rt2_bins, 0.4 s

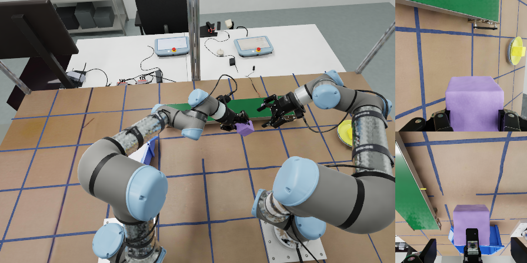R 438 -273 303, 0 71 -71, -100 0 0, 88. L 436 -206 249, -1 -71 -71, 0 -71 71, 52. Camera -106 39 1093, 54 -2 -84, -8 -100 -2

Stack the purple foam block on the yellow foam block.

0 128 152 106 128 128 128 0 128 127 128 128 128 128 221
